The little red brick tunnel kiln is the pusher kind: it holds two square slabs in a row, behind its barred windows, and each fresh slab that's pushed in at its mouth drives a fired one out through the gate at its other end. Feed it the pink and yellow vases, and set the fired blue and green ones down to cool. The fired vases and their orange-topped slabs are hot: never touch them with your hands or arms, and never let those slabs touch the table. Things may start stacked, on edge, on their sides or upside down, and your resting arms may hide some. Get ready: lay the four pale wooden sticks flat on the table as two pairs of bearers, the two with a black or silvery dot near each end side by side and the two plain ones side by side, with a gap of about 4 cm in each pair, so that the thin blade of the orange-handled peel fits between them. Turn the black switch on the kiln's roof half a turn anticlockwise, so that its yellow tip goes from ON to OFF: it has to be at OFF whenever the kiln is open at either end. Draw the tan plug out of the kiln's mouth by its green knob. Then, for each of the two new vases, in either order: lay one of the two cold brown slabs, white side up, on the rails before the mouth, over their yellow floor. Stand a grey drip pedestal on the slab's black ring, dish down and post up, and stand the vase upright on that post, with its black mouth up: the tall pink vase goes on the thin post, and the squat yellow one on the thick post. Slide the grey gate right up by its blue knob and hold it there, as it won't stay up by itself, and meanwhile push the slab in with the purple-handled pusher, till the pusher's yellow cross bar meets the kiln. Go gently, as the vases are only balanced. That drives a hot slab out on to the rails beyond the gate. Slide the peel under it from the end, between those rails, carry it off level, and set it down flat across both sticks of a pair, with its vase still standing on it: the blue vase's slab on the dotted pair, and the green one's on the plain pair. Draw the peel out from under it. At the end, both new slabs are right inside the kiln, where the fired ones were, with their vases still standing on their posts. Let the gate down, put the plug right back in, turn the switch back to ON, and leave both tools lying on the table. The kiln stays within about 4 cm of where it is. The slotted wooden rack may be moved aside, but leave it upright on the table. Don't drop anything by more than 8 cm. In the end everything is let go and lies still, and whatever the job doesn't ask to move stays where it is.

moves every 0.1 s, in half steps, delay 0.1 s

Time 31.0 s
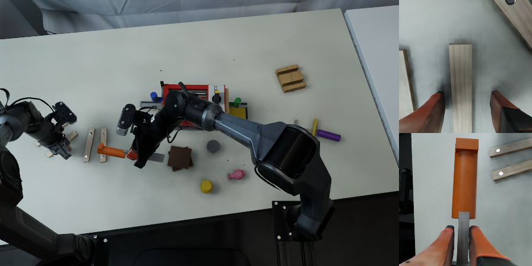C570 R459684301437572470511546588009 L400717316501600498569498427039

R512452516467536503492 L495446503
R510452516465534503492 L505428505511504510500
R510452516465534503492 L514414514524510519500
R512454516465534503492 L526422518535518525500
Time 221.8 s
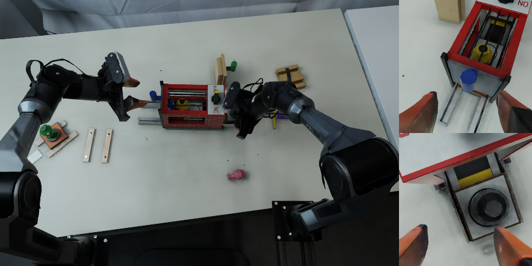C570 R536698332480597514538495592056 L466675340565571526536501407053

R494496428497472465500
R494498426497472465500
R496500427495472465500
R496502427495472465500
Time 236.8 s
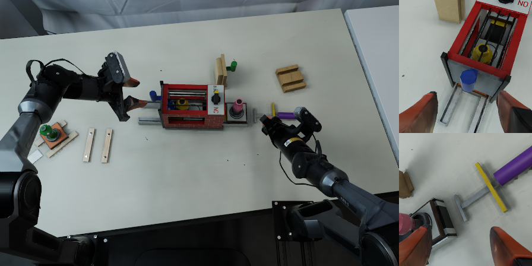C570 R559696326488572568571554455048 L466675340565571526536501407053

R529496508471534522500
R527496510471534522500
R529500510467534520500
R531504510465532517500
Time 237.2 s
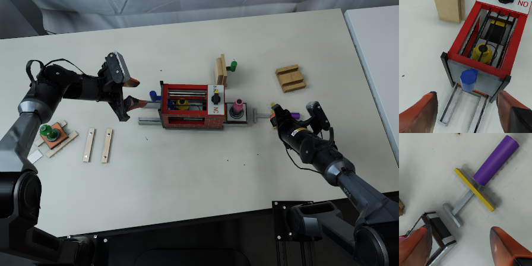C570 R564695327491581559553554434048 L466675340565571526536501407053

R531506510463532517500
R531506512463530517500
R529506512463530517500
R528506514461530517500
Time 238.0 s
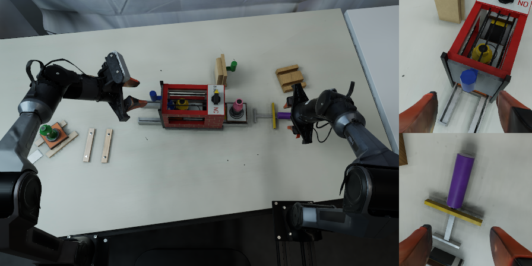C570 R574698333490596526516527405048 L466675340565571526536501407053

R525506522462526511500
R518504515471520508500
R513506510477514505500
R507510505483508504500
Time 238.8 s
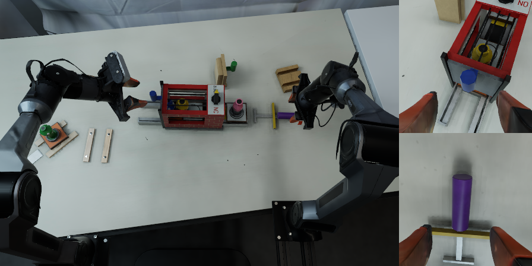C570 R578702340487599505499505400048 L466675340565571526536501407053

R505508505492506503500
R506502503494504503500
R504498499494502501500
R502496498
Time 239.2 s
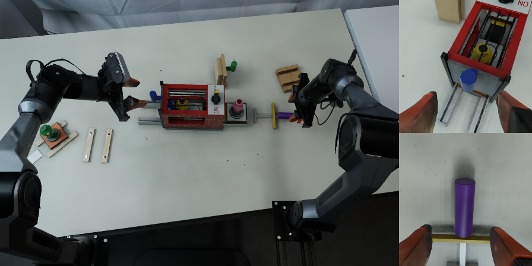C570 R578704341487599503497502400048 L466675340565571526536501407053

R502494498
R501496496
R501496496
R501496496
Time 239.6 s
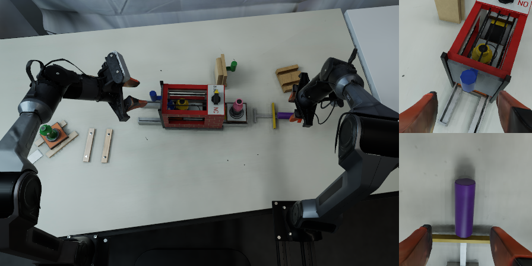C570 R578704341487599502496501400048 L466675340565571526536501407053

hold
hold
hold
hold
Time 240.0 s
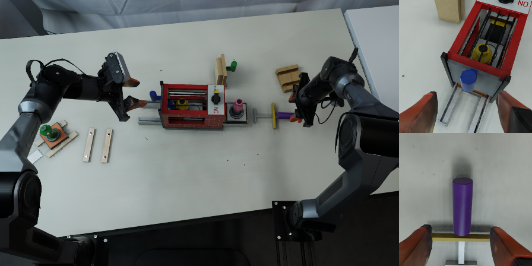C570 R578703341487599501496500400048 L466675340565571526536501407053

hold
R495520503502498500500 L513512506500500498491
R491536505 L525524510500500498491
R491538507 L527524510500500498495
R489538505502496502500 L527524510
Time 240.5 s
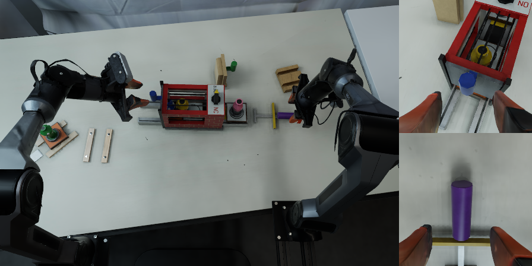C570 R579706341487599500496499400048 L468677340565571525536501407045

R488534500 L523522507
R486532500 L519522507
R488528498 L518520504
R488524498 L514518504
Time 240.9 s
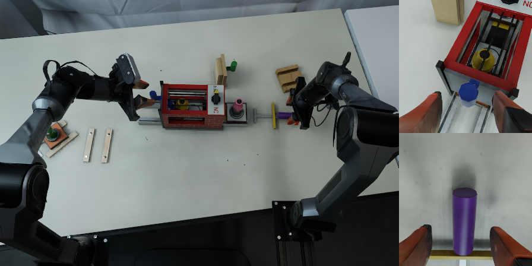C570 R579711341486599500496499400048 L472680342566571526536501407044

R488524498 L514516504
R488524498 L514518504
R488524498 L514518504
R488518496 L512514504
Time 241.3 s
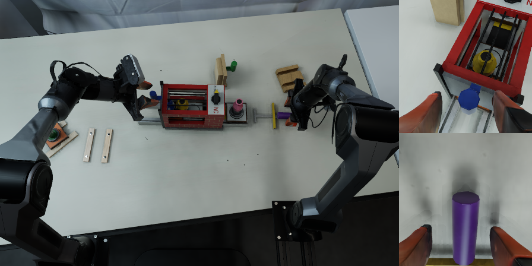C570 R578714341486599500497499400048 L474682343566571526536501407044

R490512497 L506508501
R490508497 L504504501
R490506497
R490506497
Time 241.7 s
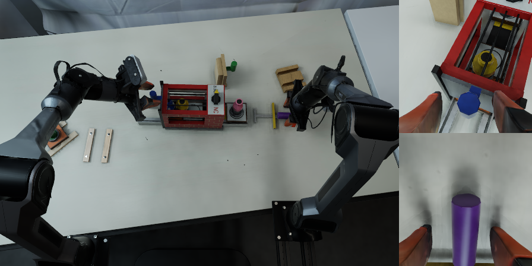C570 R578715341486599500497500400048 L475684343566571526536501407044

R490506497
R492504497
R496502497
hold
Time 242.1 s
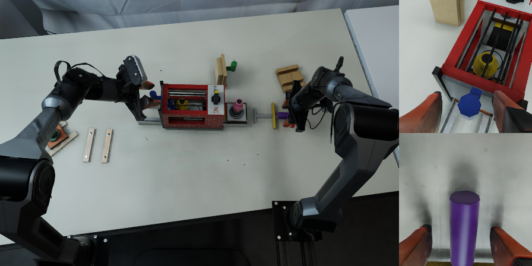C570 R577715341486599500498500400048 L475683343566571526536501407044

hold
hold
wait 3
R500500500500500500463 L500500500500500500465
R500500502500500500463 L500500500500500500465
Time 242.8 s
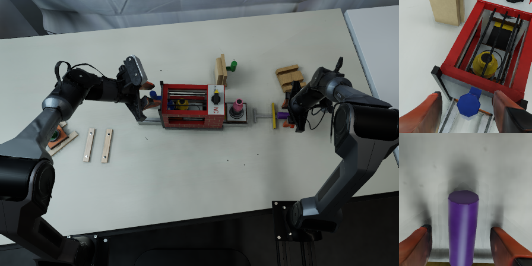C570 R577716341486599500498500400042 L475684343566571526536501407037

R500500500500500500477 L500500500500500500479
R500500500500500500491 L500500500500500500490
R500500500500500500491 L500500500500500500490
R500500500500500500491 L500500500500500500490
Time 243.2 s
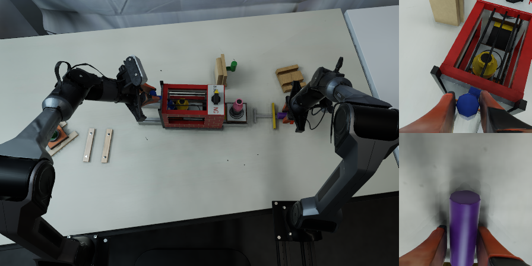C570 R577716341486599500498500400022 L475684343566571526536501407019

R500480500
R500466498 L500498500
R502456500
R494456501502500498490
R489460505
R487468506503500496490
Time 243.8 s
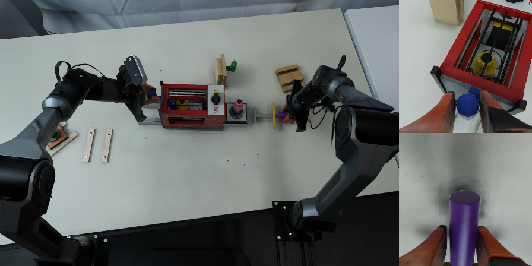C570 R576712340485599500498499400022 L475684343566571526536501407019

R493474507
R493480507
R491482509
R487484508
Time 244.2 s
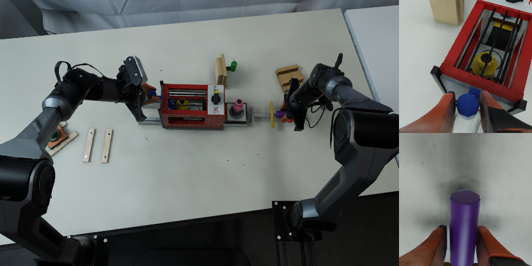C570 R574710340486599499499499400022 L475684343566571526536501407019

R485484508
R491484509
R497484510
R501484508
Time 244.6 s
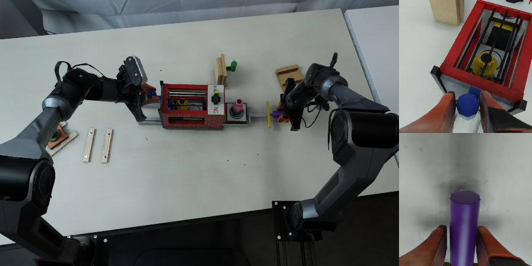C570 R571710340486599499499499400022 L475684343566571526536501407019

R503484508
R503484508
R503486508
R503488508
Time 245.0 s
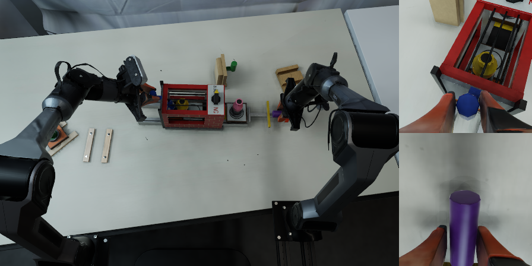C570 R571709340486599500499500400022 L475684343566571526536501407019

R501492504
R502496502
hold
hold
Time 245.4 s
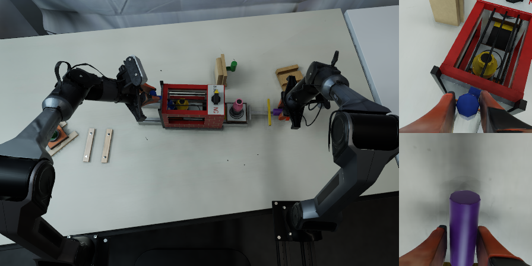C570 R571708341487599501498501400022 L475684343566571526536501407019

hold
R494500499
R488500500500502498490
R486500500
R486500500
R486500502
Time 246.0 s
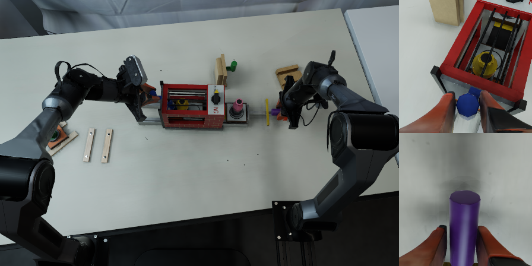C570 R570708341488599500498500400022 L475684343566571526536501407019

R484500502
R481500503502500498490
R479500505
R477500505
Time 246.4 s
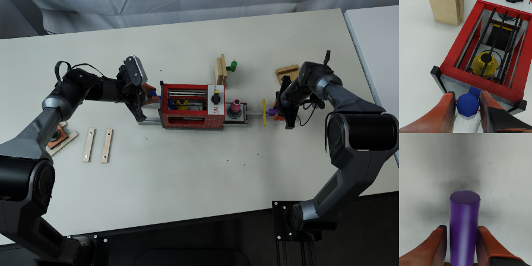C570 R567708341488599500498500400022 L475684343566571526536501407019

R477500505
R477500507
R477500507
R475500507
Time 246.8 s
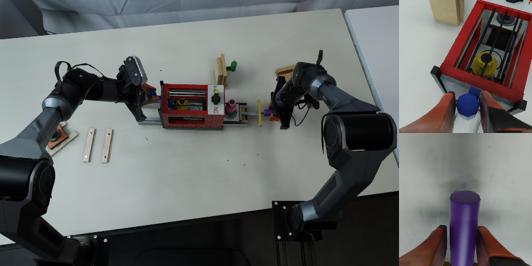C570 R563708340489599500498499400022 L475684343566571526536501407019

R475502507
R475502507
R475502507
R475502507
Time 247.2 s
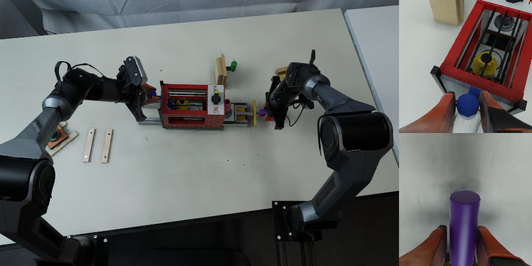C570 R559708340489599499498499400022 L475684343566571526536501407019

R475502507
R483504506
R485504506
R485504506
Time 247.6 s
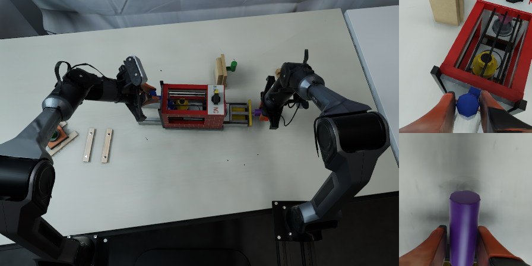C570 R556708340489599500498499400022 L475684343566571526536501407019

R485504508
R483506508
R483506506
R483508504
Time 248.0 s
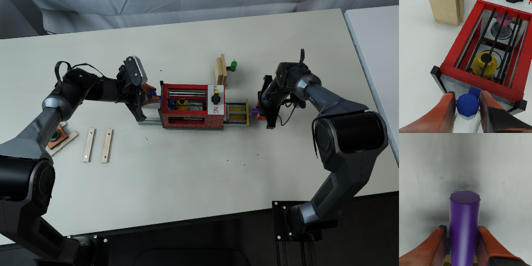C570 R554707341489599500498500400022 L475684343566571526536501407019

R489508505
R493508505
R497508506
R497510504
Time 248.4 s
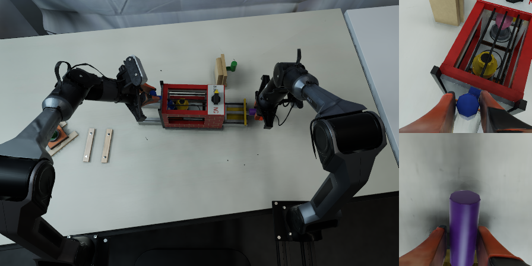C570 R552707341489599500498500400022 L475684343566571526536501407019

R499510504
R499510504
R499508504
R500506502
hold
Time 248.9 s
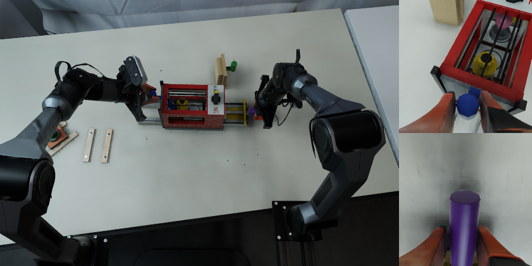C570 R552708341489599501498500400022 L475684343566571526536501407019

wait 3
R496500499
R494500499
R492500499
R492500499
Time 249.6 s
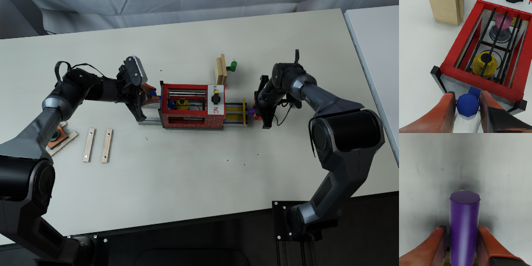C570 R551708341489599501498500400022 L475684343566571526536501407019

R492500501
R492500501
R492498501
R490498501
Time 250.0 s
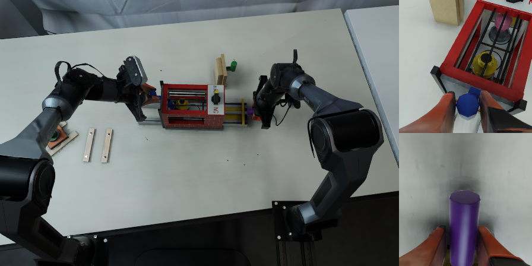C570 R551708341489599501498500400022 L475684343566571526536501407019

R490500501
R490500499
R490500499
R490498499
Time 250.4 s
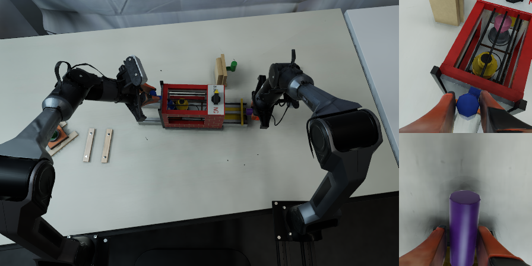C570 R550708341489599501498501400022 L475684343566571526536501407019

R490498501
R490498501
R488500498
R488500498
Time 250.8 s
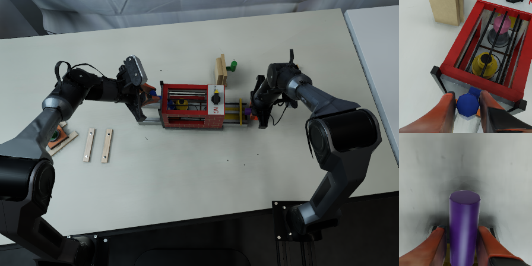C570 R549708341489599501498501400022 L475684343566571526536501407019

R492500499
R494500499
R496500499
R496498499
R496498499
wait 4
L500488498
L501474496
L501464496
